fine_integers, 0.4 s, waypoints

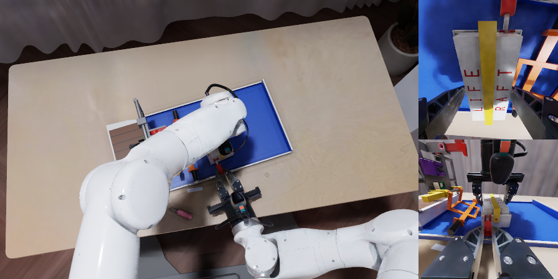R 384 -51 32, 94 25 -25, 26 -97 -1, 13. L 520 -34 38, 24 8 -97, -27 96 1, 72. Camera 172 15 999, 31 -4 -95, -14 -99 0
38412,-5142,3238,-23365,-2965,-18128,1329,52011,-3440,3821,-3907,28594,662,7196

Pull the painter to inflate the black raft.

37684,-5319,3196,-23369,-2965,-18079,0,51945,-3538,3816,-3915,28590,648,3118
